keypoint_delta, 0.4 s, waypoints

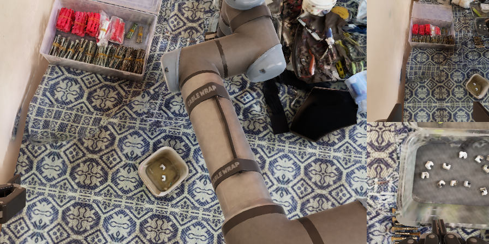R 112 1112 427, 0 100 0, 100 0 -7, 5. L -284 712 80, 8 88 47, 99 -1 -14, 87. Camera 1161, 0 98 22, 100 0 0

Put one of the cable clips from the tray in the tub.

R420452348504499501495499502
